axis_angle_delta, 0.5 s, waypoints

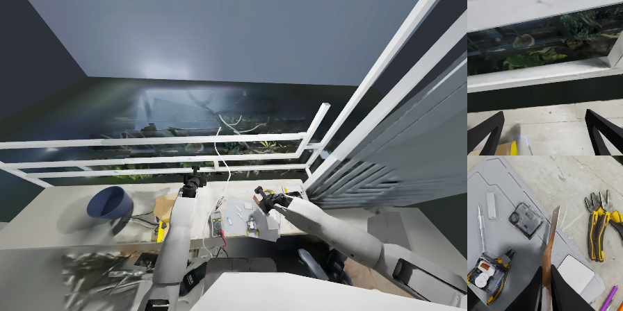R 437 -116 109, 28 24 -93, 63 -77 -1, 9. L 589 290 182, 78 8 -62, -2 -99 -15, 89. Base. Camera 161 61 918, 63 0 -77, 0 -100 1

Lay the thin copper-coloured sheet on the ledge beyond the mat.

right position: 4.3 5.6 -2.8; rotation: -0.10 0.08 0.99 28.6; gripper: 0.0
base: 0.0 0.0 0.0
